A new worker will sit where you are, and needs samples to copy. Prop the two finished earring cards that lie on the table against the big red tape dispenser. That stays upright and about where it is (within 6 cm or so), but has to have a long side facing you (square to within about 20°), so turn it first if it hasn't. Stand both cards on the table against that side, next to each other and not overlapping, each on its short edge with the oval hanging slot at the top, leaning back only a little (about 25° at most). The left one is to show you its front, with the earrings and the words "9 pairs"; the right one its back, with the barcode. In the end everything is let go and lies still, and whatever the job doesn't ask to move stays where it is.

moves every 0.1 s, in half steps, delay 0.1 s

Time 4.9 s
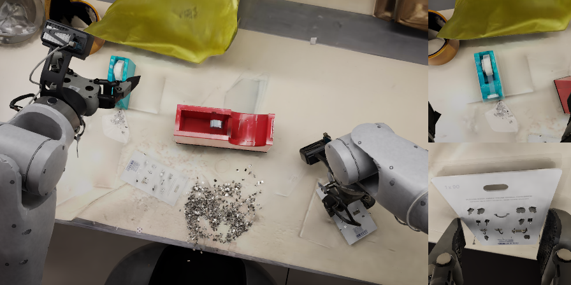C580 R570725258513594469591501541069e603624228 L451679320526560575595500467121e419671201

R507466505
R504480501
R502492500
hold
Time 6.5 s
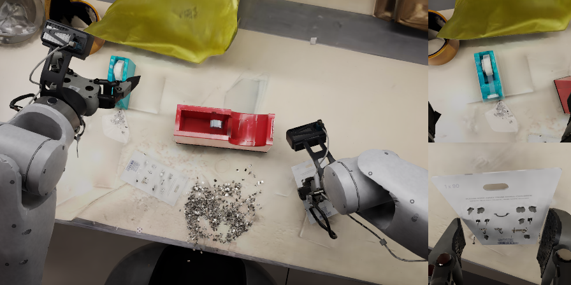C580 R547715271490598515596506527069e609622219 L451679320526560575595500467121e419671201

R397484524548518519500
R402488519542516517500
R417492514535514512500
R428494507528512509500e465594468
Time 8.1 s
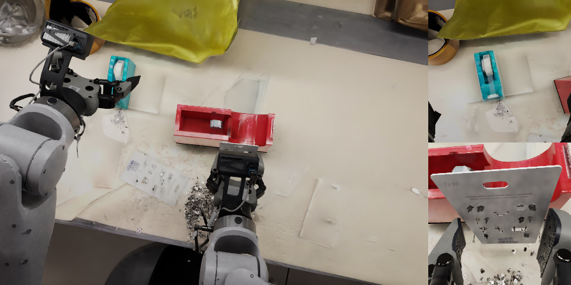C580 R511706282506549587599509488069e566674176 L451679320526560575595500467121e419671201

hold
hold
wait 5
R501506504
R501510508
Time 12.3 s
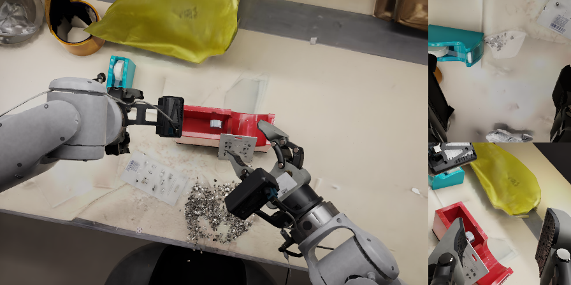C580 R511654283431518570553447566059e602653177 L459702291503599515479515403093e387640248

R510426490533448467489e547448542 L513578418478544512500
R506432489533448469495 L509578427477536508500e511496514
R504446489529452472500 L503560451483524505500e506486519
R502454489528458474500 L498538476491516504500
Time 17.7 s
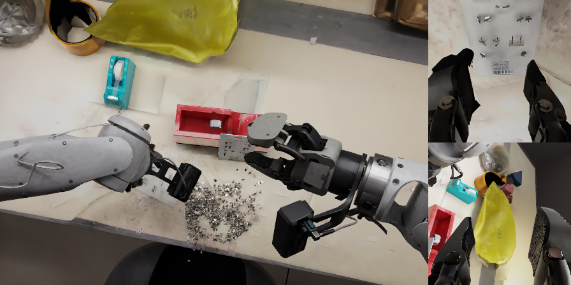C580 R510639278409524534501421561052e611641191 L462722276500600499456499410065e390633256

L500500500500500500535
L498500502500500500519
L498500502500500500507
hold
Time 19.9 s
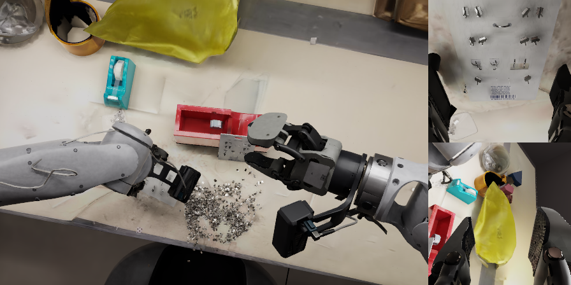C580 R510639278409524534501421561052e611641192 L462732275500600500456500410090e392637255

L501502496
L501502496
L501502496
L499502496
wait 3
L500500498500498500493
L500500498500498500493
L500500498500500500486
L498500498500500500486
L497502496498500500486
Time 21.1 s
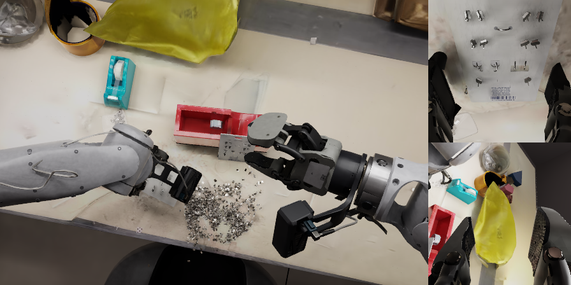C580 R510639278409524534501421561052e611641192 L462732276500600501457501410077e393637255

L495504497498500502486
L495504495498500502486
L495504495498500500486
L495506495498500500486
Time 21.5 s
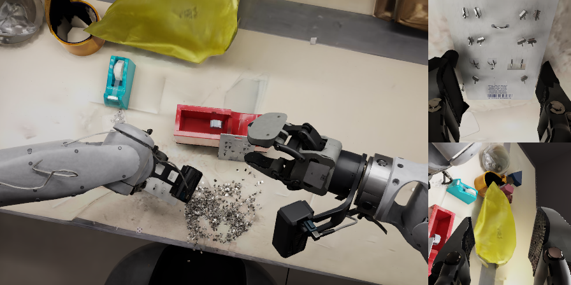C580 R510639278409524534501421561052e611641192 L462731276500600501457501410065e393637255

L495506495498500502486
L495506495498500502493
L495506495498500500493
L495506495498500500493
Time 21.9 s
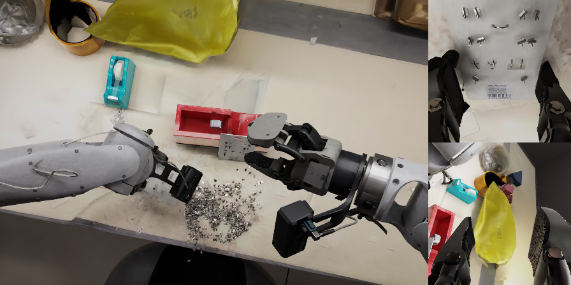C580 R510639278409524534501421561052e611641192 L462731276500600501456501410065e393637255

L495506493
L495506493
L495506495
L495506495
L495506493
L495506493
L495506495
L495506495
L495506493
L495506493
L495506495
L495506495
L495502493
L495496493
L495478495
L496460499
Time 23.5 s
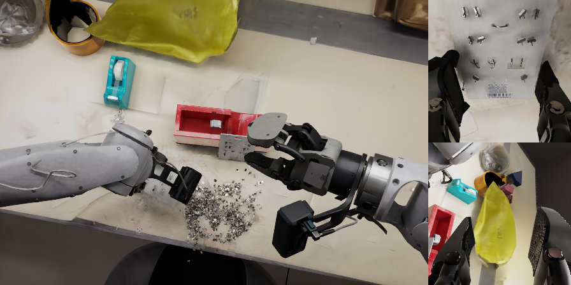C580 R510639278409524534501421561052e611641192 L461729274499600499457499410063e391636255

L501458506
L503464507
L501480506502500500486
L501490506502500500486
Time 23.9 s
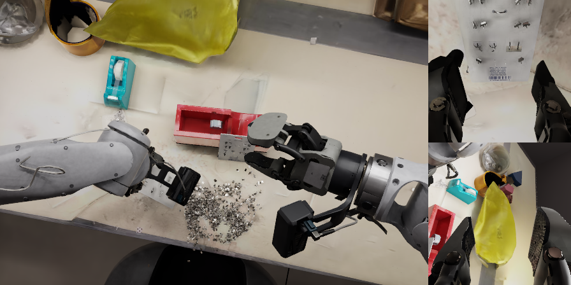C580 R510639278409524534501421561052e611641192 L461724274500600499456499410053e390634256

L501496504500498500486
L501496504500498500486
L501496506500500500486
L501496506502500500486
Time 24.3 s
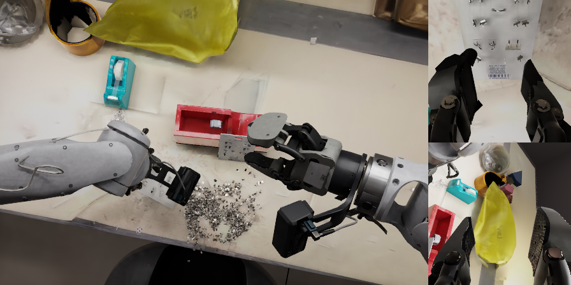C580 R510639278409524534501421561052e611641192 L461723274499600499456499410033e390634256

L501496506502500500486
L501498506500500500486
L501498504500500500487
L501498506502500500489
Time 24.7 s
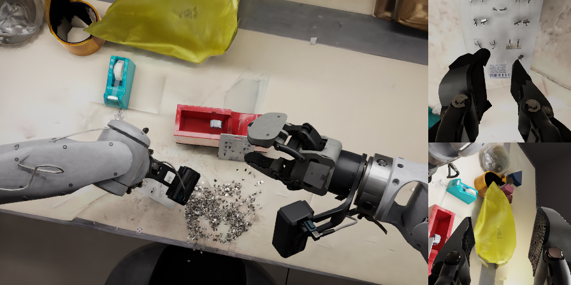C580 R510639278409524534501421561052e611641192 L461724274499600499456499410010e390634256

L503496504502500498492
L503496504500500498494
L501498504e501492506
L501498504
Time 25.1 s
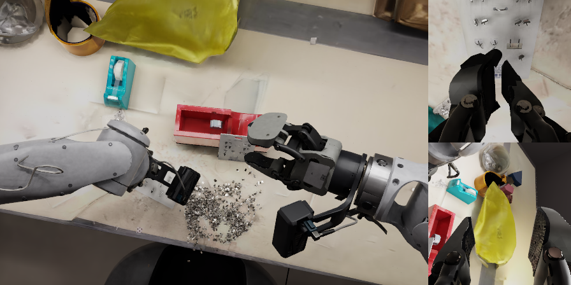C580 R510639278409525534501421561052e611641192 L461723275500600499456499410000e390633256

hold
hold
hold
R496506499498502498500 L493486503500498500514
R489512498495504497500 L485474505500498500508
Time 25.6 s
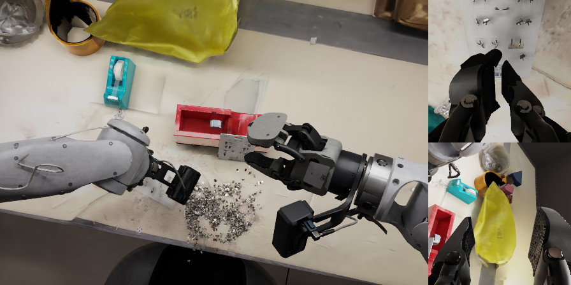C580 R510640278410526535501421561052e610642192 L461722274500600499457499410003e389631256

R475524495487506494500 L466444513502500500519
R462534493480506494500e492508524 L453420519502502500513
R449542489478508492505e486512533 L443402531504502501518
R445554490475510488505 L438394538506504501511
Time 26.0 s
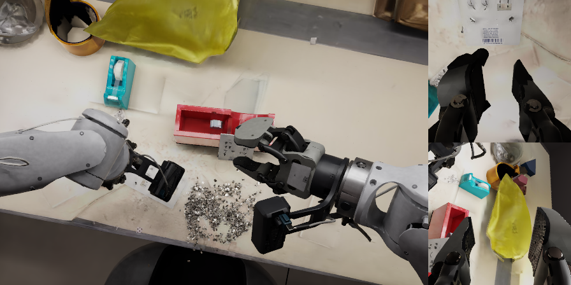C580 R503650278415538537501432573054e607645196 L450706277499600499455498411027e380620252

R435560488474510491524 L437388542508506499512e448416473
R431566489474512491521 L435384545506504501507e453416468
R428572487474512491527 L433382545506504501510
R429576489471512489517e441542546 L436384547508506500507
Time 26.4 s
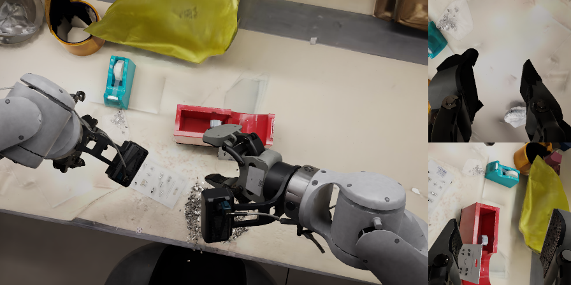C580 R491666277424553537504447585086e598653204 L437683285499600501451500413040e372604248

R431580489471514489509e435542543 L468418535508506499510
R456542492485506495500 L457426529504504501507e509334482
R455546490483508495500 L436408537505502503500e538282462
R450574495473516487500 L426406538505500505500e552282453
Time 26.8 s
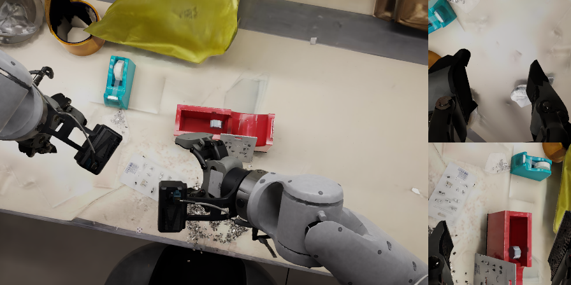C580 R484676277431563536509458590092e588659210 L435674287501600501447502415048e372585244

R434588486469516486500 L416404540507496507500e554304441
R437588490469520486500 L421424535507492507500e544356443
R439590489466522484500 L446454525507492507500e531416461
R445590488466524480500 L479486508505498503500
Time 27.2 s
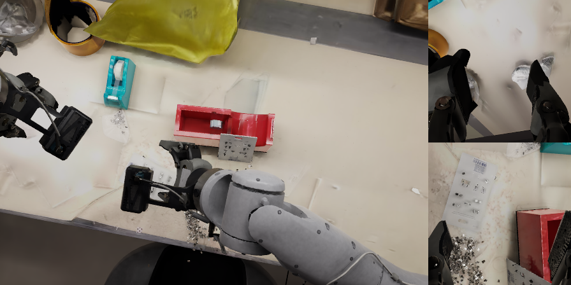C580 R473699275448580528522481596092e570665216 L425662293499600505448503414048e379561239

R449590489463524478500
R457578490466524480500 Le527470501
R464568493470522481500 Le537460503
R475544495479516488500 L492498501
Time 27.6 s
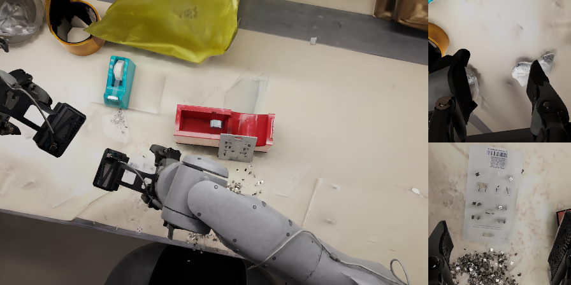C580 R467714274463592517535497593092e556666220 L425662292500600505448504415048e382557238

R483526497486510492500e474486525
R490510500493504497500e494486522 Le521482502
R499500504 Le521482502
L496498501
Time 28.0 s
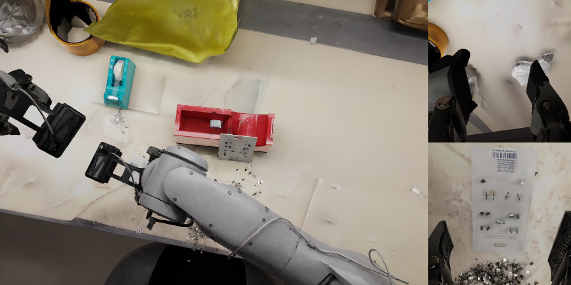C580 R466717274467594513540501592092e551665223 L425662292499600505448504415048e385554238

hold
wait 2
R492510501
R489522504
R483542505
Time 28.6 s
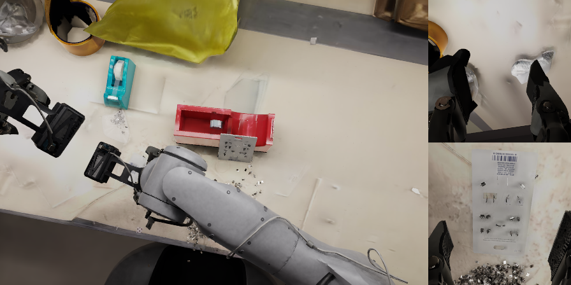C580 R464719274467593513540501592092e550665223 L425662292499600505448504415048e386553238

R477556506
R480552502e481494508
R487542498e487494508
R496524503
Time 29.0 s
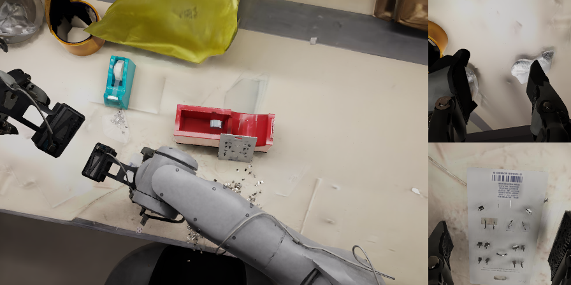C580 R460729275467593513540501592092e547664223 L425662292499600505448504415048e386553238

R500514502
R500506502502500500493
R500502500502500500493
R500500498500500500486
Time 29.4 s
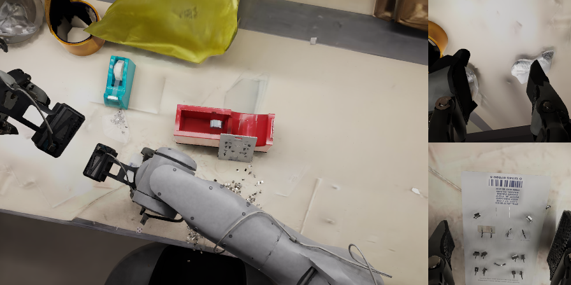C580 R460730276467593514539500592086e546664224 L425662292499600505448504415048e386553238

R500502500500500500486
R500502500500502500486
R502502500500502500486
R502502498500500500486
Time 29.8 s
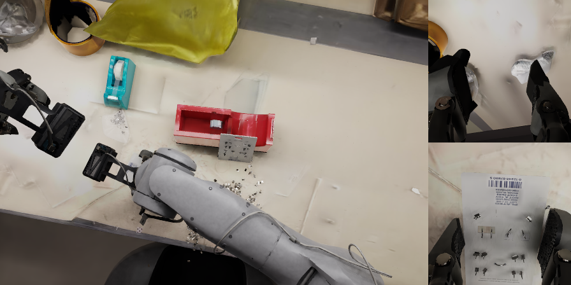C580 R460730276467593514540500592070e546664224 L425662292499600505448504415048e386553238

R500502498500500500486
R502504500500500498493
R502504498498500498493
R500498498498500500493
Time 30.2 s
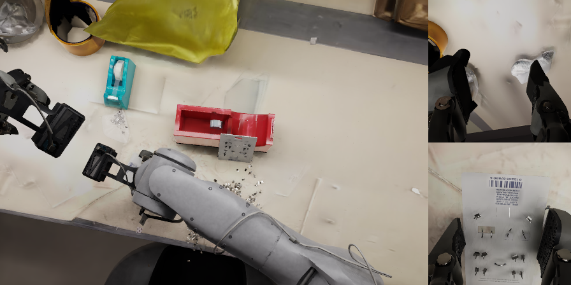C580 R460730276467594514540500592069e546664224 L425662292499600505448504415048e386553238

R502494500
R502474500
R502458502
R499458504
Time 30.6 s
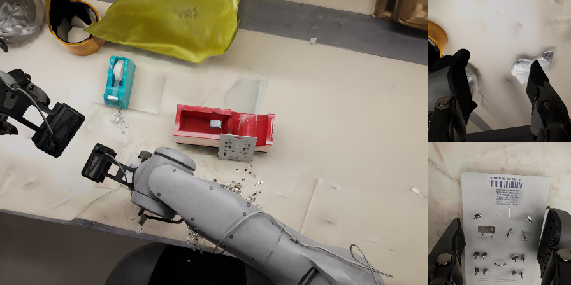C580 R460725275467594513540501592069e547664224 L425662292499600505448504415048e386553238

R501468504
R502484502e511490514
R503496504e508490513
R505502505
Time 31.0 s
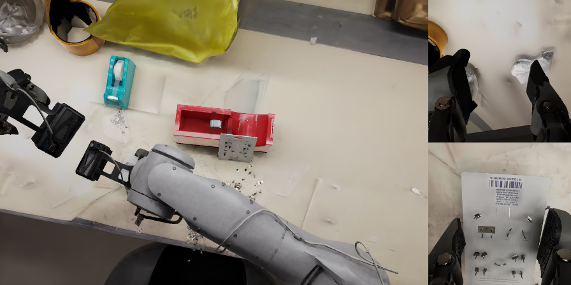C580 R460721275467593513540501592069e548663226 L425662292499600505448504415048e386553238

hold
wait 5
R506490499496500499506 L508500500502502500500
R507482497489500498500 L516498499504506497500
R512462498478502500500 L533492494505512495500e524476496
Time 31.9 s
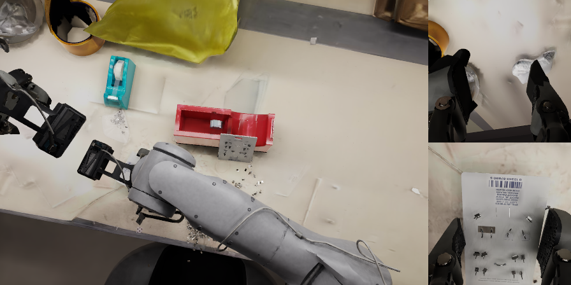C580 R462720275468594509540504592069e548661228 L426662292499600506447505416048e388552238

R515448495469504500500 L548488493507514493500e534470496
R523434502464508501500e505458548 L551486488505516495500
R527426501457510500500e524430573 L561484487507516495500
R542430517461514497500 L566480483507514495500e538472497
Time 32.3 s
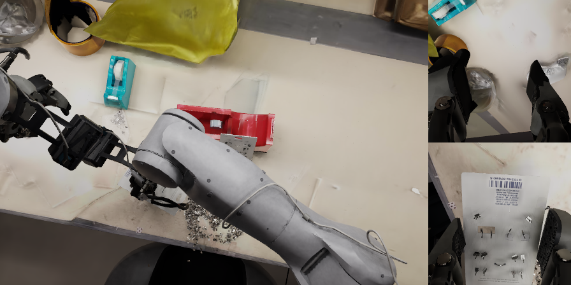C580 R465708271467593482544532584068e549653236 L437660291506599511439512422048e393547237

R547440524462518495500 L566480481506512497500e546466497
R547448524460524495506e529412558 L562480482506512501500
R548450528460526493500 L564480484506512501500
R548454530460530491500 L564480482504510499500
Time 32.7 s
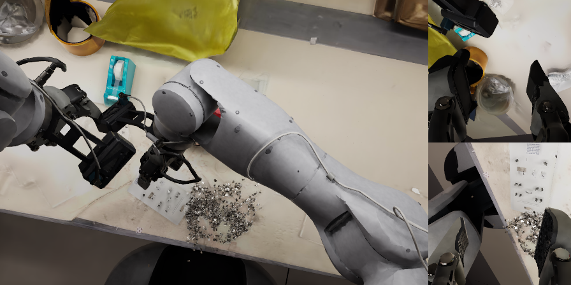C580 R474695274462581456558558558062e554636248 L452655286508599515433516428048e402541237

R542456527458536494506 L564480482504510501500
R540462527458540492500 L564482482507510503500
R538468527457542490500 L564482482507508503500
R533472526457544490506 L563482480505508503500
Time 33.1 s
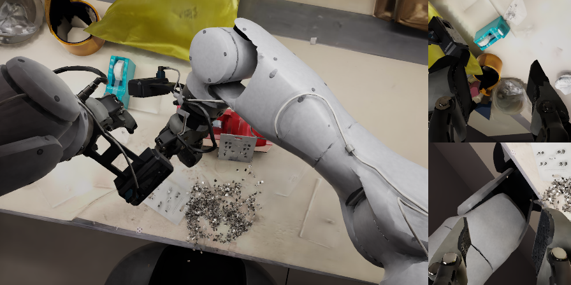C580 R480687277451567444570568522059e557626252 L464652283508598517429518431048e411538236

R531474525457546490500 L564482482505508505500
R528476521457548490500 L566482483507508507500
R524478520457550490506 L566482483507508507500
R517480517458550492500 L564486484506508509500
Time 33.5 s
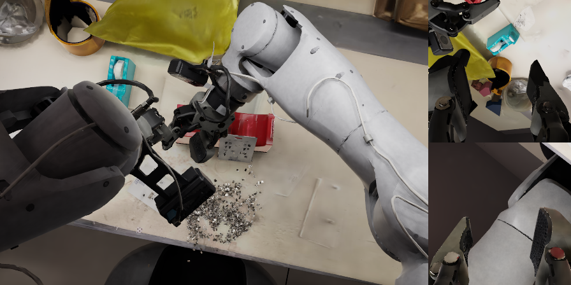C580 R485681282433552447573560467053e564623252 L478648278504598521425517436048e425534234

R513482514458550492500 L560488485506506511500
R510486510466542492506 L552492486506504511500e562498492
R509488506473534495500 L546494487506504511500e556500494
R504490501481522497500e533494490 L535500489503504507500
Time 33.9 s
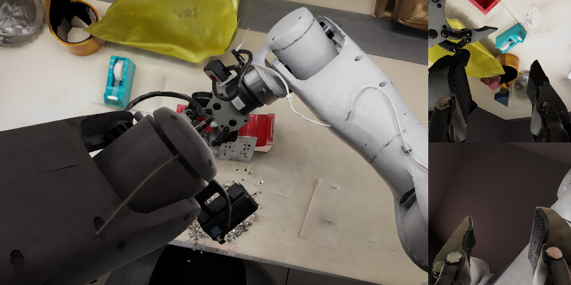C580 R487678284422546456562545436049e572624249 L487647276497597525423513438048e436533232

R504494499488514500506e522486496 L521500494503504506500
R504500499495506497500 L510500498
L506500499
R499498496500500500506
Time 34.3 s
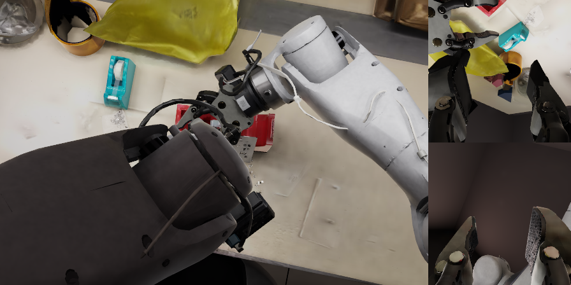C580 R487677284420544459558542430046e576624248 L489647275495596526422512439048e440533231

hold
hold
R498498498498498502506
hold
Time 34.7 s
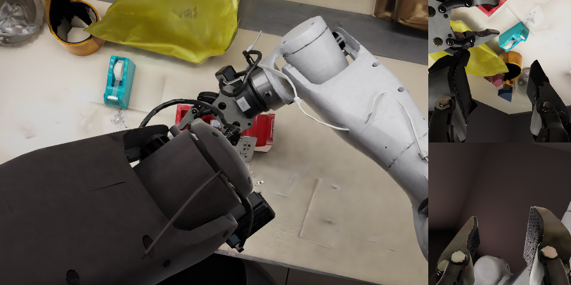C580 R487677284420543459558542430040e576624248 L490647275495596526422512439048e441533231

hold
R498502498500500500506
hold
hold
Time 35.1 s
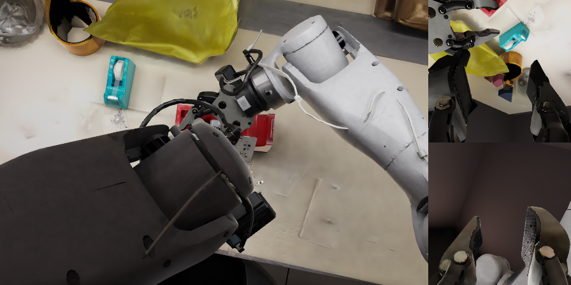C580 R487677284420543459558542430036e575624248 L490647275495596526422512439048e441533231

R498500498500500500506
hold
hold
R500500498500500500506
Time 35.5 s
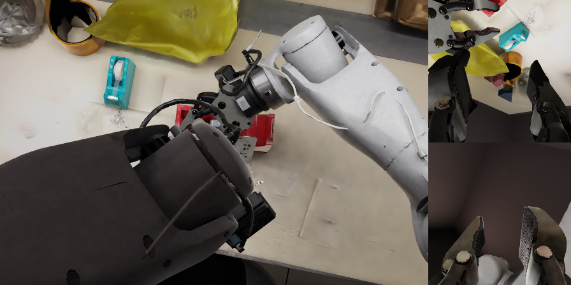C580 R487677284420543459558542430033e576624248 L490647275495596526422512439048e441533231

hold
hold
R500500500500500500506
hold
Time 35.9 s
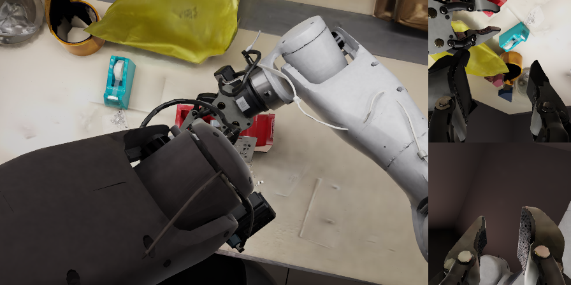C580 R487677284420544459558542430028e576624248 L490647275495596526422512439048e441533231

hold
R500500500500500500506
hold
hold
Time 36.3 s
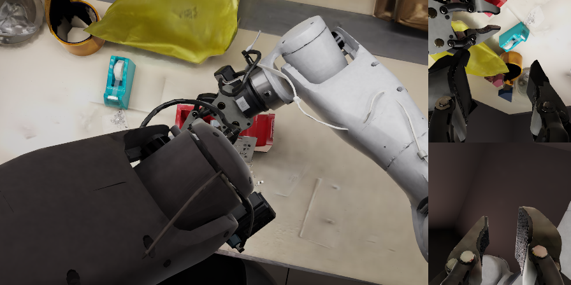C580 R487677284420544459558542430023e576624248 L490647275495596526422512439048e441533231

R500500500500500500506
hold
hold
R500500500498500500506
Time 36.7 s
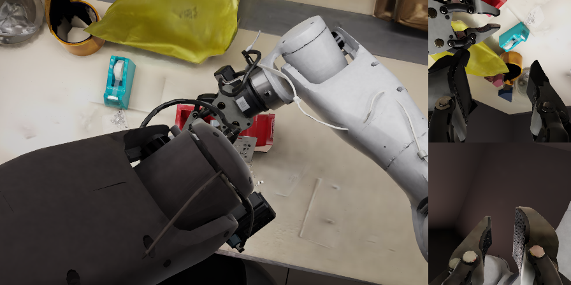C580 R487677284420543459558542430019e576624248 L490647275495596526422512439048e441533231

hold
hold
R500500498500500500506
hold
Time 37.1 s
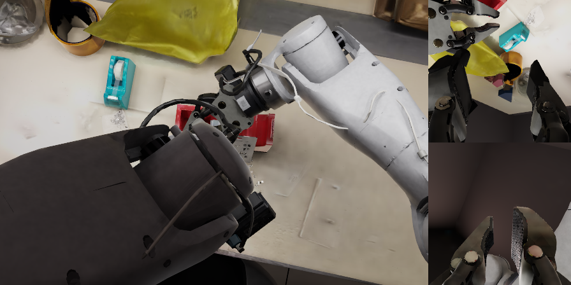C580 R487677284420543459558542430015e576624248 L490647275495596526422512439048e441533231

hold
R500500500500500500506
R500500500
hold
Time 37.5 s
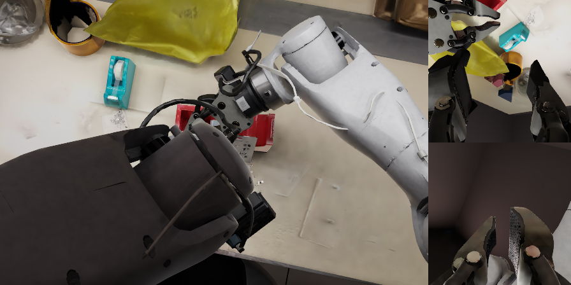C580 R487677284420543459558542430010e576624248 L490647275495596526422512439048e441533231

R500500500500500500506
hold
hold
R500500500500500500506
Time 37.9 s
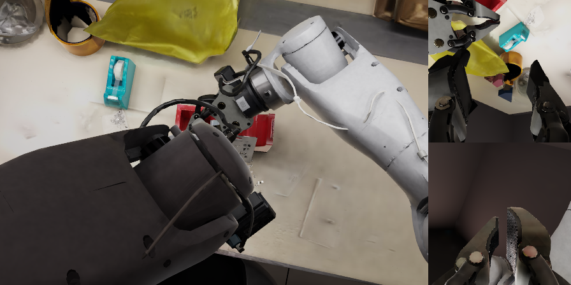C580 R487677284420543459558542430006e576624248 L490647275495596526422512439048e441533231

hold
hold
R500500500500500500506
hold
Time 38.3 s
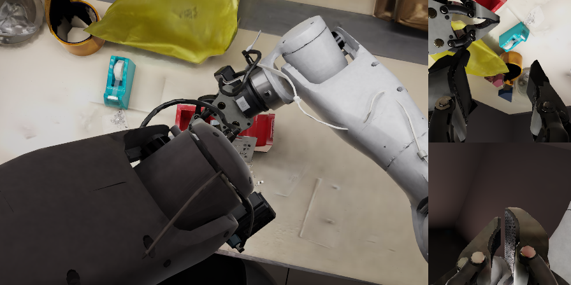C580 R487677284420543459558542430001e576624248 L490647275495596526422512439048e441533231

hold
R500500500500500500506
hold
R500500500500500500540 L485504505500496500500
R500500500500500500540 L469506508498494498500
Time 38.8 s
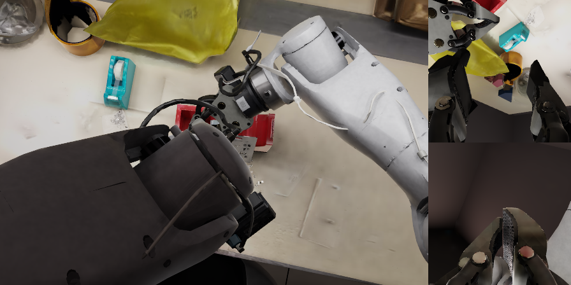C580 R487677284420543459558542430012e576624248 L489647275495596526422512439048e438533232

R500500500500500500540 L436514516493490497500
R500500500500500500540 L413522523491486496500
R500500500500500500540e495478507 L389528527489482496500
R500500500500500500533e496476509 L379530529489480496500e389526537
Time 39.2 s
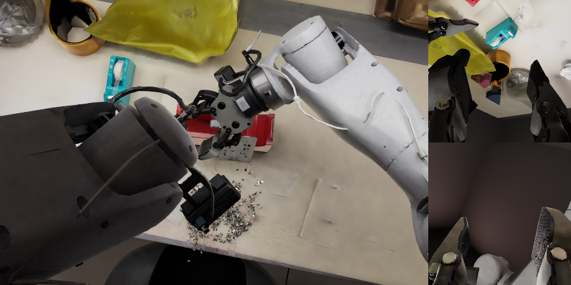C580 R487677284419542459557542429075e575623248 L473650280495598521427511432048e426535235

R504504501501498496517 L375532530487480494500e380536535
R500500502502498500506 L379534527487480494500
L379534527489478494500
L379532527489480494500
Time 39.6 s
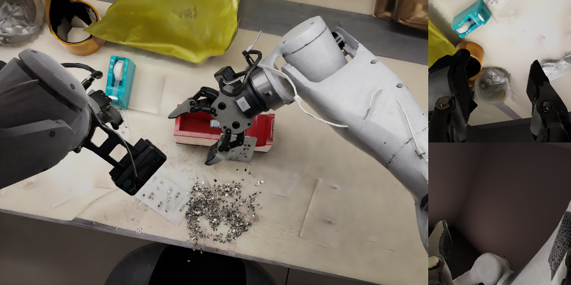C580 R487677284420543458558542430092e575620249 L444657287496599512439507421048e403543239

Re497482505 L389528527489480494500
Re495480507 L399526527491482494500
L428518520493486495500
L456512512495490497500e495500495
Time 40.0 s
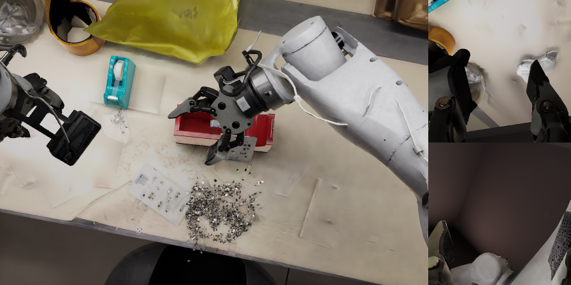C580 R487677284420543458558542430092e574619250 L427662292498600505447503415048e392549239

L481504506e512488498
L488500502
hold
hold
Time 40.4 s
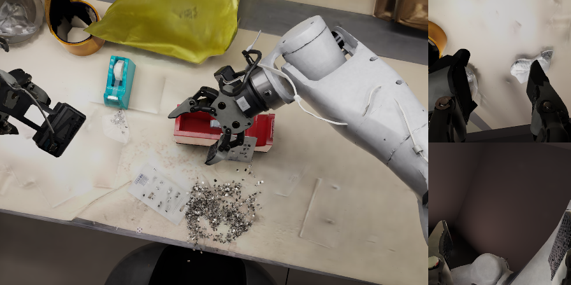C580 R487677284420543458559542431092e574618250 L425662292498600504448503414048e392549239

R501500494504496499500
R500502488510490500500
R499504474521476502500
R499508462529466505500
R491512455537458503500
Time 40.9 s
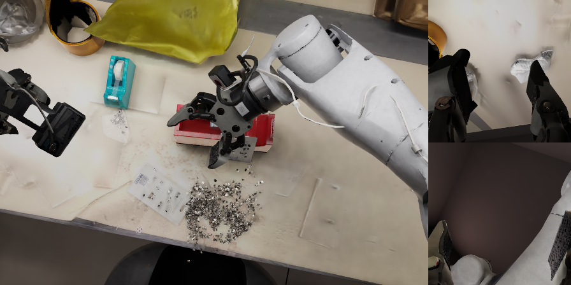C580 R487678280426548454567553447092e573616251 L425662292498600505448503414048e391549239

R489518453539454503500
R481524455541454500500
R477532455540454498500
R472538459542452496500
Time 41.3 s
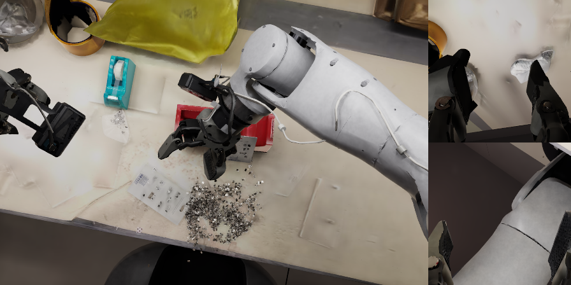C580 R484684272442563449577563490092e569612253 L425662292498600505448503414048e391549239

R469544465542454494500
R466548470541454492500
R465554474543454490500
R463558478544456486500
